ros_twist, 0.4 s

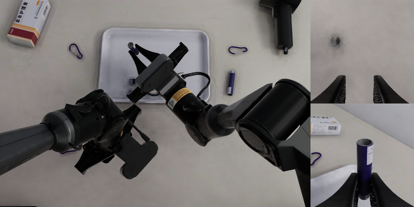R 378 41 85, 75 64 -16, 66 -71 26, 12. L 169 89 67, -2 1 -100, -75 66 2, 26. Camera -6 11 856, 33 -1 -94, 1 -100 1

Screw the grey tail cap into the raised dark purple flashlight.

right_twist: {linear: {x: 0.000, y: 0.001, z: 0.000}, angular: {x: 0.00, y: 0.00, z: 0.00}}
right_gripper: {position: 0.007}
left_twist: {linear: {x: 0.004, y: -0.058, z: -0.076}, angular: {x: -0.01, y: 0.01, z: -0.25}}
left_gripper: {position: 0.031}
